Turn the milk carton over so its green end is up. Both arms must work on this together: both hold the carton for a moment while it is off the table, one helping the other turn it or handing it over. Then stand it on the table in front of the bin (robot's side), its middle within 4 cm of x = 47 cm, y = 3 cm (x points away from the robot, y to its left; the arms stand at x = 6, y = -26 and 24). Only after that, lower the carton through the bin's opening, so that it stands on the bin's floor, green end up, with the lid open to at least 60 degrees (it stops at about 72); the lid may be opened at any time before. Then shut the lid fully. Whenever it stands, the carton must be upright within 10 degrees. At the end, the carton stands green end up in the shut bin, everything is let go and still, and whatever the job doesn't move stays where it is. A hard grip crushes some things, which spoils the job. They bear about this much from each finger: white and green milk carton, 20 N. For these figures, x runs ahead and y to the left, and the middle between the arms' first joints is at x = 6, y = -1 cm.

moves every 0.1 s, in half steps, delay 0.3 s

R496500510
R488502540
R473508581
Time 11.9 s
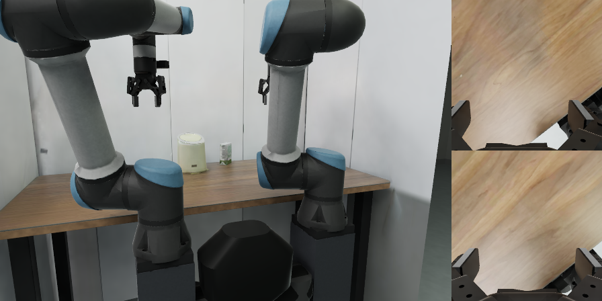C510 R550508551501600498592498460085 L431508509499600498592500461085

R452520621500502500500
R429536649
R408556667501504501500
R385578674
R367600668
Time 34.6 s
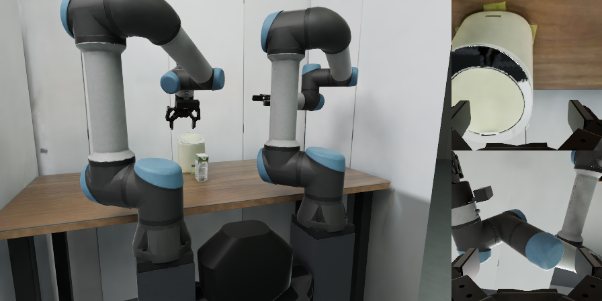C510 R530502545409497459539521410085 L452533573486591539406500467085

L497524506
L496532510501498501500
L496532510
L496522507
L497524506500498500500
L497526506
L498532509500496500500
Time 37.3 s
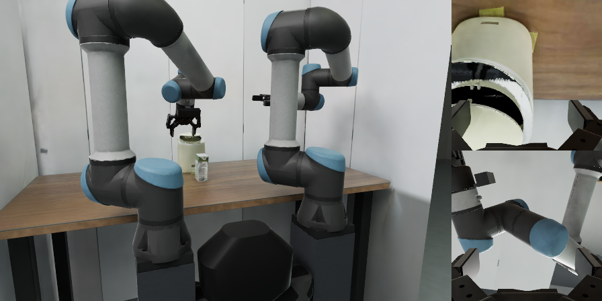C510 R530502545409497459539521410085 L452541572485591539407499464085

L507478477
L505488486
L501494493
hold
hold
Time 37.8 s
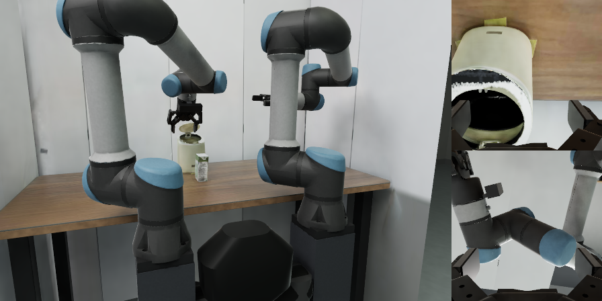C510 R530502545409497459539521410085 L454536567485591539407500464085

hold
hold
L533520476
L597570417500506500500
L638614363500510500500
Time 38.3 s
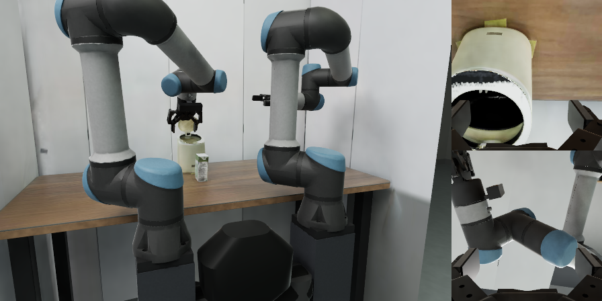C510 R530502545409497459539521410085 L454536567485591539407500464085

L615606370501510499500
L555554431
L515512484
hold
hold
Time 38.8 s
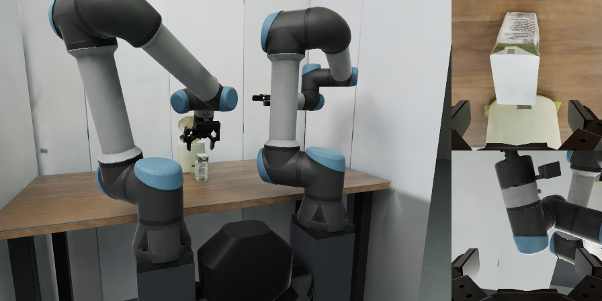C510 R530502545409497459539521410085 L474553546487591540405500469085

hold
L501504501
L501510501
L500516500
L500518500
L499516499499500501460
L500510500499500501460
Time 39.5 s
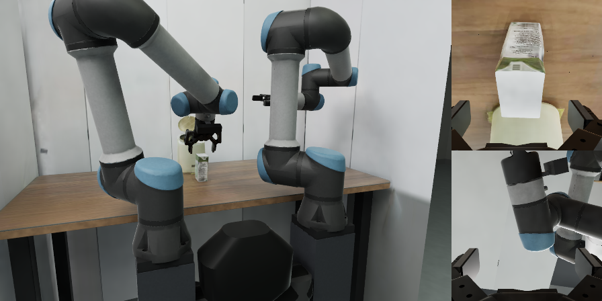C510 R530502545409497459539521410085 L475555545487591540405500469085

L499506499499500501460
L500504500500500500470
L500504500500500500486
L500504500500500500495
hold
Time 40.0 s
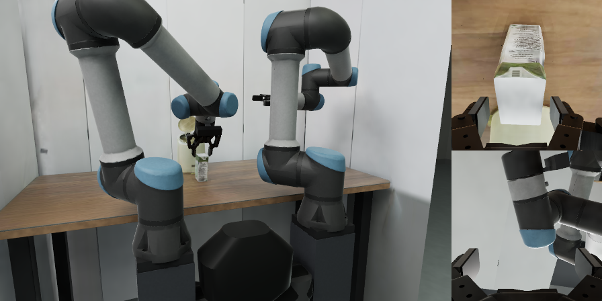C510 R530502545409497459539521410085 L475557545487591540405500469049

hold
L499490499
L499478499
L500468500
L501466501
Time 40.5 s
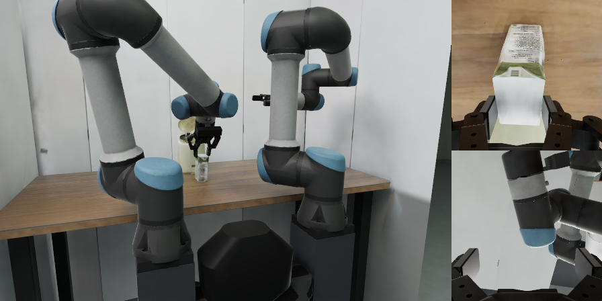C510 R530502545409497459539521410085 L475557545487591540405500469040

L501464501
L501462501
L501474501
L501486501
L500496500
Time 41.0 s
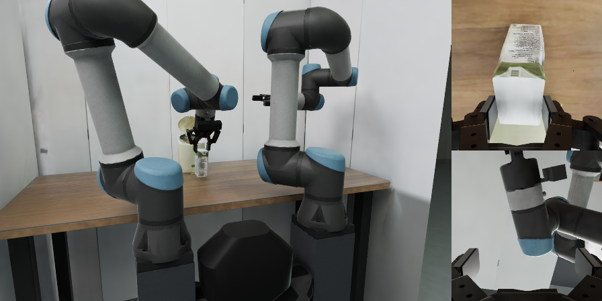C510 R530502545409497459539521410085 L475551545487591540405500469040

L500496500
hold
hold
hold
L495458523512498505500
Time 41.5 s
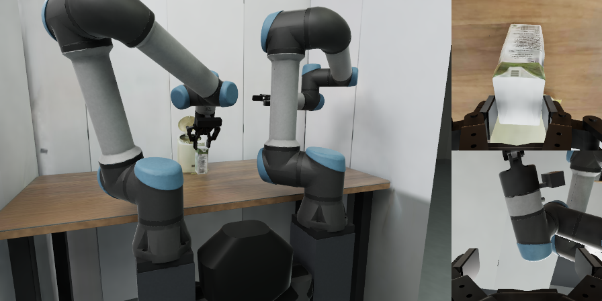C510 R530502545409497459539521410085 L475549545487591540405500469040

L483366563536496514500
L469280588556490521500
L469292569552490517500
L482386532527494509500
L495470506509498502500
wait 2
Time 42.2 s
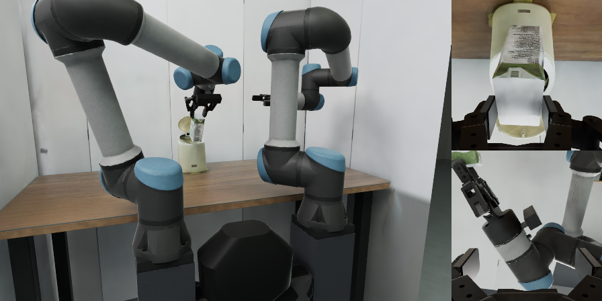C510 R530502545409497459539521410085 L470516558475573563407500464040

hold
hold
L498502511
L493502523501500501500
L490502532503500503500
L490502532504500501500
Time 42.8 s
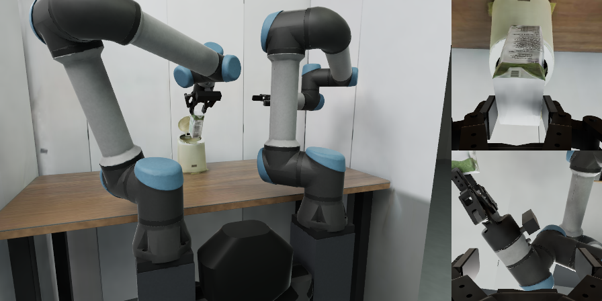C510 R530502545409497459539521410085 L470514558475572565407500463040

L490502532504500501500
L490502532504500501500
L492502533504500504500
L490502534
L490504534504500501500
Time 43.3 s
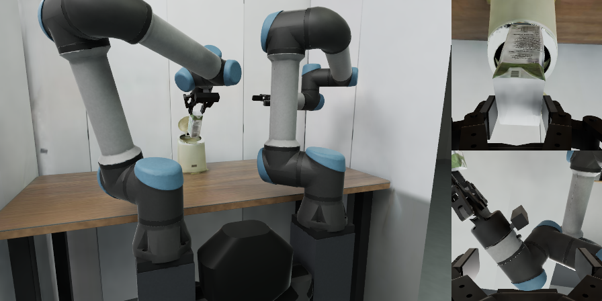C510 R530502545409497459539521410085 L468514565474570567407500464040

L490508532
L492510530504500501500
L490516529
L490518526
L488522525
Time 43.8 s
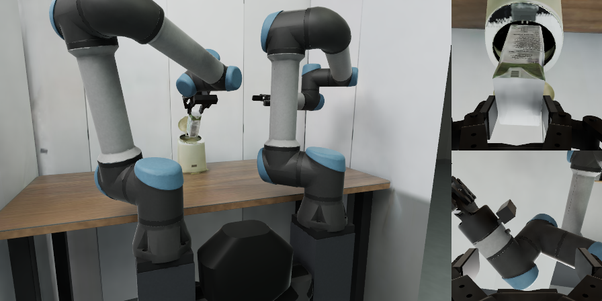C510 R530502545409497459539521410085 L466515572473567569407500464040

L491522522
L491526522497500500500
L492526520496500499500
L492528520493500499500
L492528520493500496500
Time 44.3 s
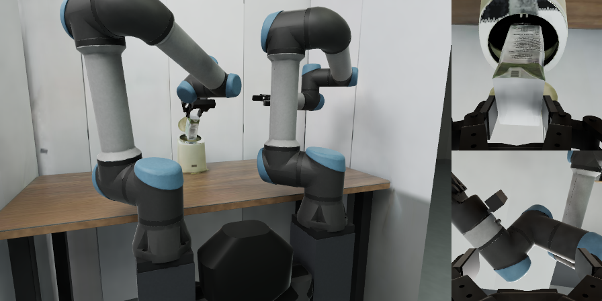C510 R530502545409497459539521410085 L463519577473567569407500464040

L492528520491500498500
L491530519490500496500
L492528517487500496500
L492530517488500495500
L492530517487500496500
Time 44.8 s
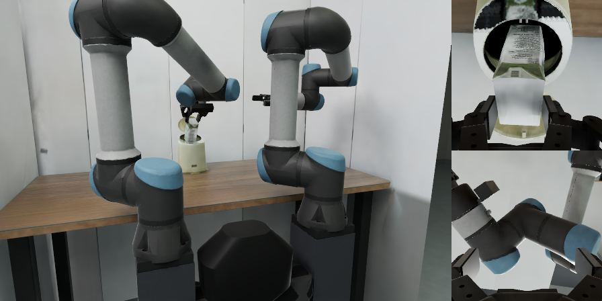C510 R530502545409497459539521410085 L462525581474571566407500464040

L492532517486500495500
L494532516484500494500
L494532513486500495500
L495534512487500496500
L493534510487500496500
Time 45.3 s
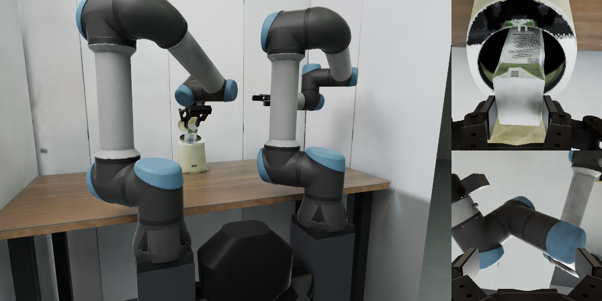C510 R530502545409497459539521410085 L460531585477578558407500464040

L495536509490500496500
L495536506491500498500
L497536506493500499500
L497536506491500498500
L496536507490500496500
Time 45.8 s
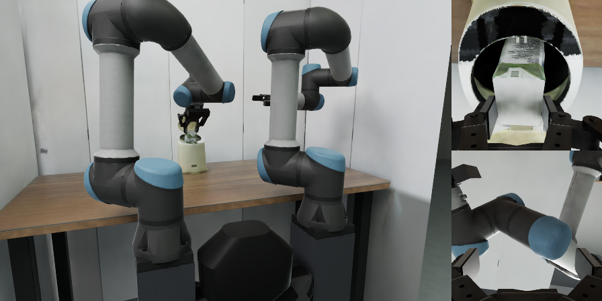C510 R530502545409497459539521410085 L459538587480584551407500464040

L496536507490500496500
L496532507490500496500
L497530506490500496500
L496524504491500498500
L497520503493500499500
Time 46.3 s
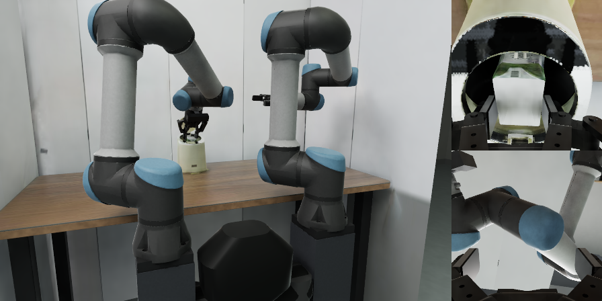C510 R530502545409497459539521410085 L458545588483587545407500464040

L497512503
L500510503
L499506501
L499506501
L499504501499500499506
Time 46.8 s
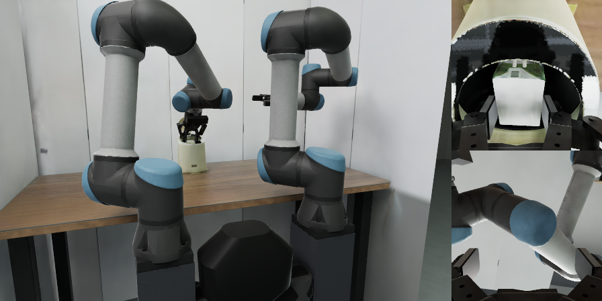C510 R530502545409497459539521410085 L458549589484590541407500464040

L500502500499500499506
L500500500499500499505
hold
L501488496
L504478490
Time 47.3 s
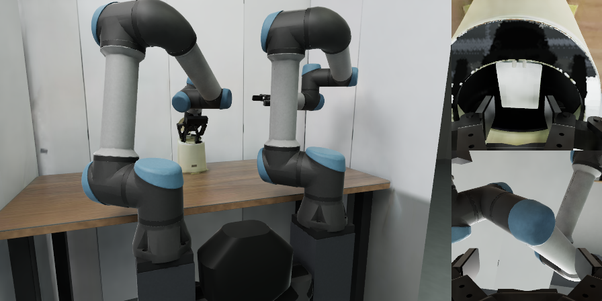C510 R530502545409497459539521410085 L458550589485590540407500464045

L505470488
L505468488499500499500
L505466488
L505464488
L507464490
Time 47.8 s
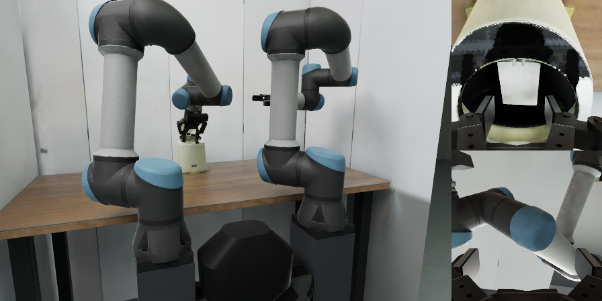C510 R530502545409497459539521410085 L458547587485590540407500464045

L505464491500500500540
L505462491500500500540
L503474494500500500540
L503484497501500499527
L501494499501500499514
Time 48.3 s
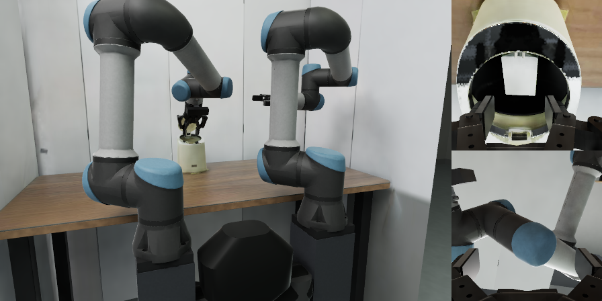C510 R530502545409497459539521410085 L459540585485591539407500464052

L501494499
L500496500
hold
hold
hold
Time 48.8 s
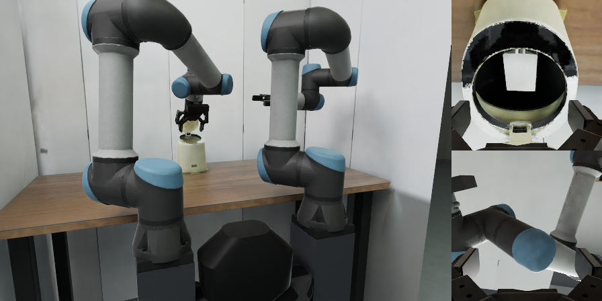C510 R530502545409497459539521410085 L460538585485591539407500464085

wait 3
L487470496
L461406483
L435348468
L439358463
L465424476
L491482492
hold
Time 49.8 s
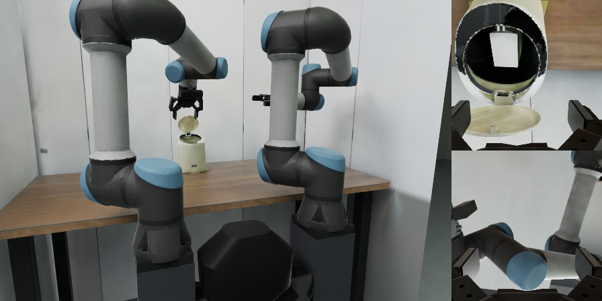C510 R530502545409497459539521410085 L452520581485591539407500464085

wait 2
L498502509
L492502517
L490504526
L489504530
L490506532
L487506532
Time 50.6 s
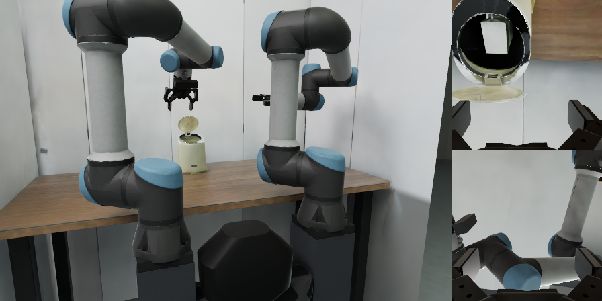C510 R530502545409497459539521410085 L449514581485591539407500464085

L489512530
L489514530
L493522523
L494528519
L496532510
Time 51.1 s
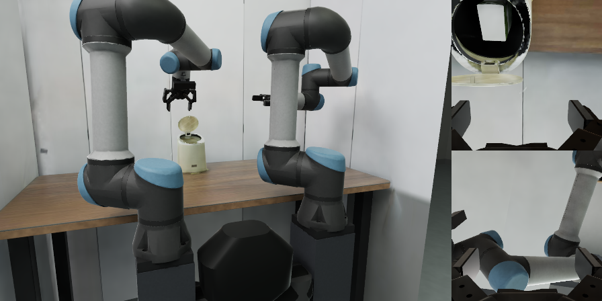C510 R530502545409497459539521410085 L446515587485591539407500464085

L497534506
L501534496
L504536493
L506532484
L508526480
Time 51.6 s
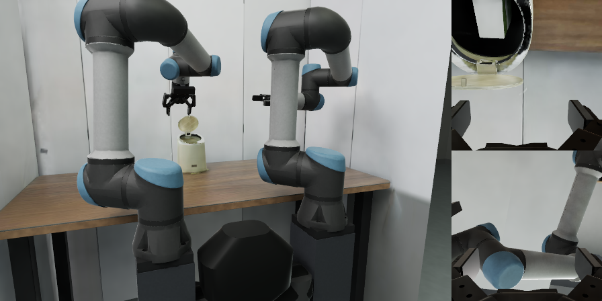C510 R530502545409497459539521410085 L445520590485591540407501464085

L510522477
L510522477
L509522478
L509524478
L509524481
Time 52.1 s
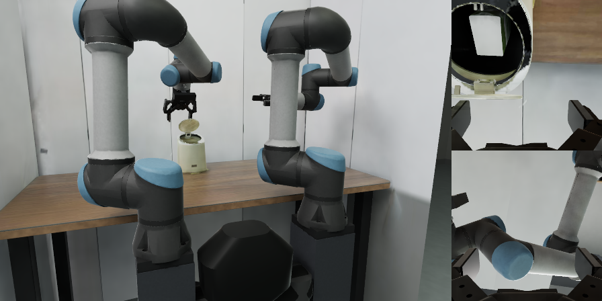C510 R530502545409497459539521410085 L447526586485591539407500464085

L509524481
L506524481
L506524481
L508526483
L508528485
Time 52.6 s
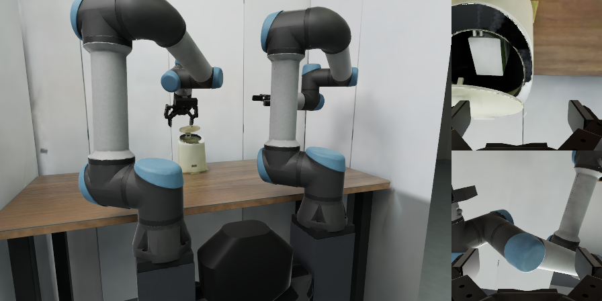C510 R530502545409497459539521410085 L448532582485591539407500464085

L508528485
L505528486
L504530490
L503532494
L503532494
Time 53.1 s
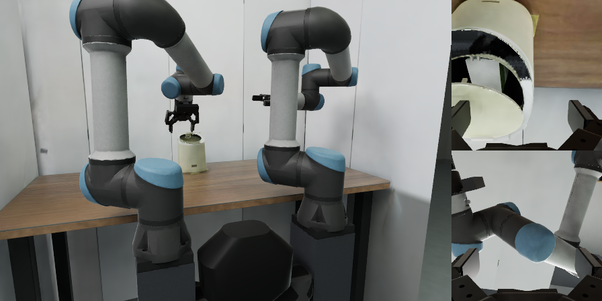C510 R530502545409497459539521410085 L450538578485591539407500464085

L503534494
L503532497
L501530499
L500526500
L500526500
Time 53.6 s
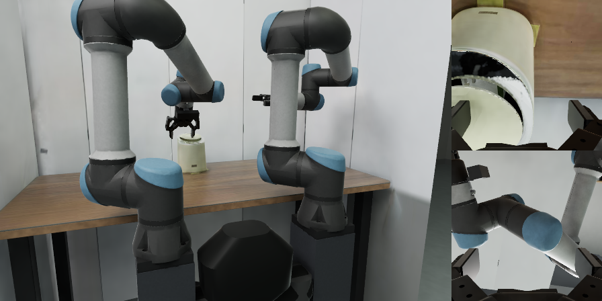C510 R530502545409497459539521410085 L450544577485591540407501464085

L500518500
L501512499
L500496497
L501484496
L501478496
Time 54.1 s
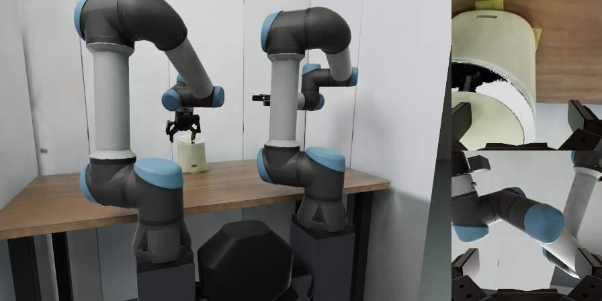C510 R530502545409497459539521410085 L450548577486591540407501464085

L503474494
L503472494
L504468493
L504466493
L504466493
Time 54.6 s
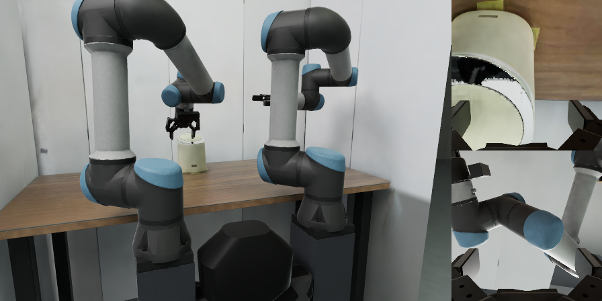C510 R530502545409497459539521410085 L451544576485591539407500464085

L503466494
L503466494
L503468494
L503480497
L501492499
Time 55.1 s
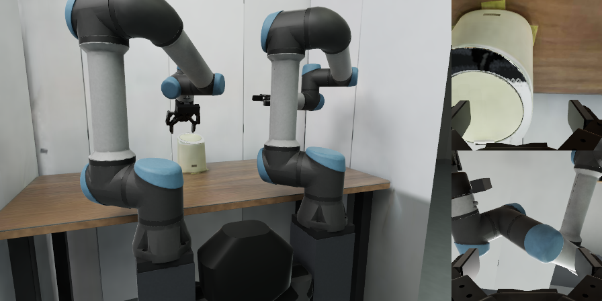C510 R530502545409497459539521410085 L451537574485591539407500464085

hold
hold
hold
hold
hold
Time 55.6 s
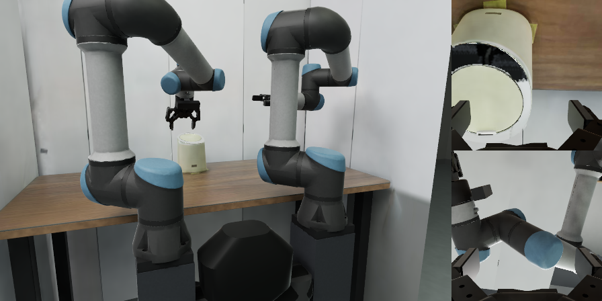C510 R530502545409497459539521410085 L451534574485591539407500464085

hold
hold
hold
hold
hold
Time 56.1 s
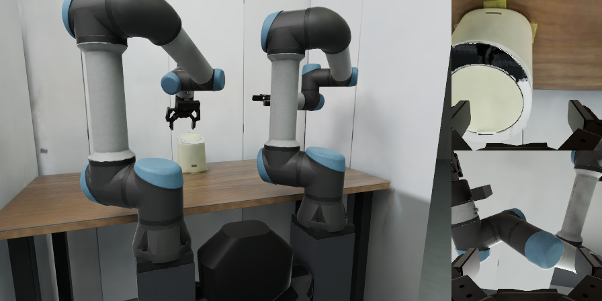C510 R530502545409497459539521410085 L452534574485591539407500464085

hold
hold
hold
hold
hold
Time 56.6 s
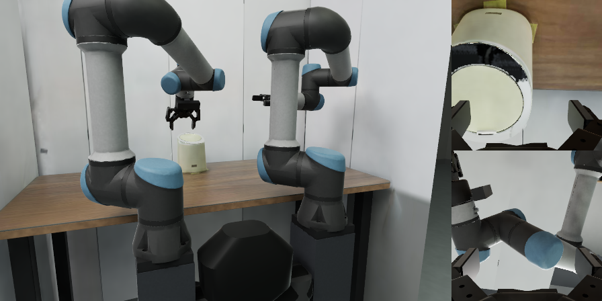C510 R530502545409497459539521410085 L452534573485591539407500464085

done
